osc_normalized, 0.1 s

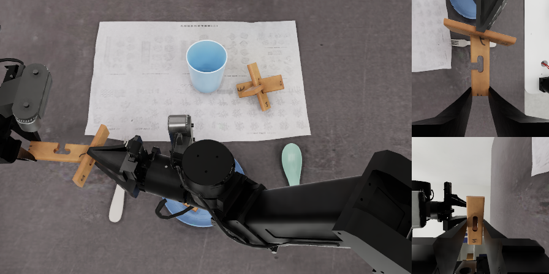R 245 138 150, 32 95 -5, 0 -5 -100, 27. L 258 234 160, -2 -20 -98, -100 8 0, 27. Camera -7 -15 712, 45 -1 -89, -1 -100 1

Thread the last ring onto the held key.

[0.005, 0.009, -0.002, 0.000, 0.005, 0.078, 1.00, 0.000, 0.000, 0.000, 0.000, 0.000, 0.000, 0.99]
